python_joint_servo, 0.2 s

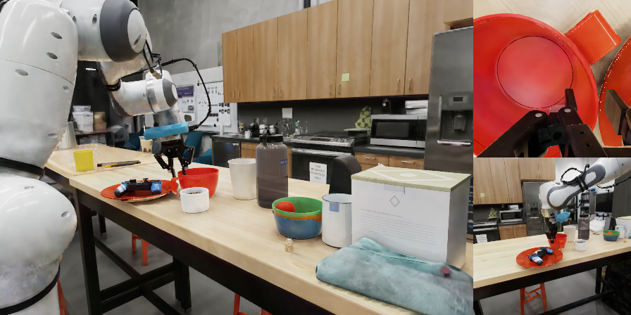R joints -4 17 30 -101 -19 116 3, 602 215 69, 7 -12 -99, -49 86 -14, 32. Camera -180 -481 282, 85 51 -15, 51 -86 -4
arm.servo_j([-0.074, 0.296, 0.520, -1.760, -0.333, 2.024, 0.049])
arm.gripper.move(0.032)

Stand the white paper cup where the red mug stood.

arm.servo_j([-0.086, 0.267, 0.531, -1.693, -0.302, 1.933, 0.013])
arm.gripper.move(0.035)
